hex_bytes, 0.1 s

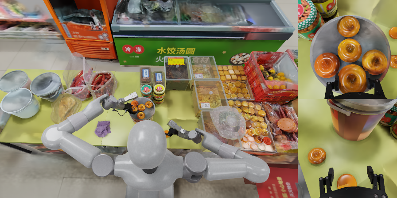R 127 1158 435, -66 61 45, 47 -13 87, 70. L -128 1063 560, 51 82 26, 46 -1 -89, 52. Camera 1284, -1 85 52, 100 1 0

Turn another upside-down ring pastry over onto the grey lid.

75B7E388B85F73D844000800800800800800800D52
